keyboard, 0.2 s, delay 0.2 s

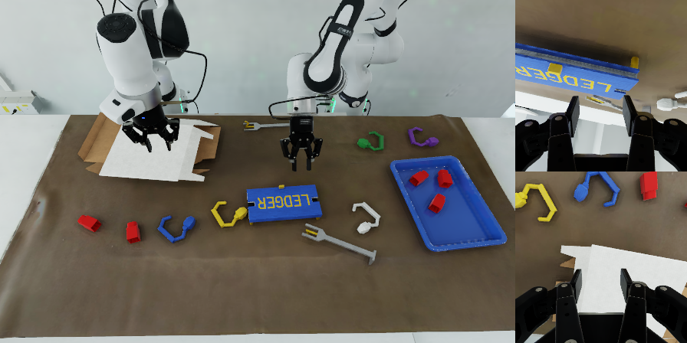R -253 643 534, -1 100 -1, -99 -1 -11, 49. L 159 784 573, 4 66 -75, 96 18 20, 48. Camera 876, 2 82 58, 100 -2 0

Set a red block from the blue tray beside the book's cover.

R> x1 L> d28 f1 s5 i3 q6 j5
